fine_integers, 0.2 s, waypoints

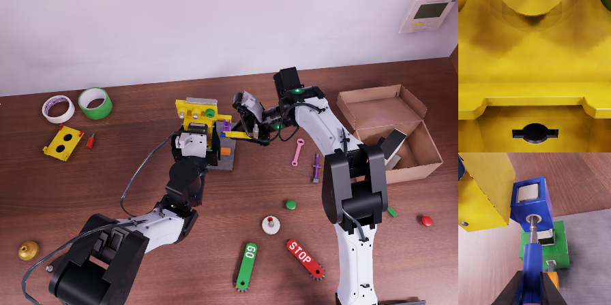R 464 -40 138, 4 86 -50, 95 -19 -26, 13. L 455 41 206, 98 -20 1, -19 -98 -1, 64. Camera -1 1 919, 47 -3 -88, -9 -100 -2
46430,-3977,13808,-18016,-12594,-7678,1336,45453,4142,20576,21110,-2180,21331,6410

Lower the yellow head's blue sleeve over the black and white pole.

46541,-3375,13716,-18007,-12577,-7659,0,45462,4190,20574,21127,-2152,21347,2359
